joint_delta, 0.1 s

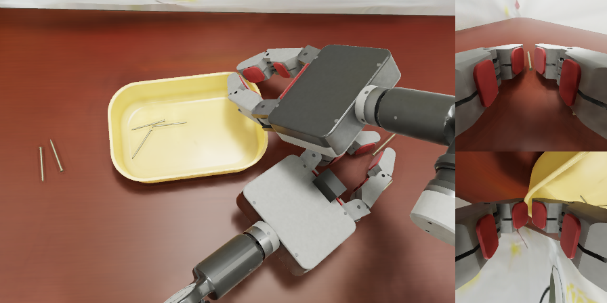R joints -45 114 -144 43 18 -45 7, 634 52 58, 47 52 -71, -74 67 0, 9. L joints -95 -118 136 -47 27 0 -13, 515 -175 21, 54 -78 -31, -82 -57 0, 21. Camera 313 112 769, 27 -5 -96, -6 -100 3

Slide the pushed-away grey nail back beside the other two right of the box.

L500507508494497504494499
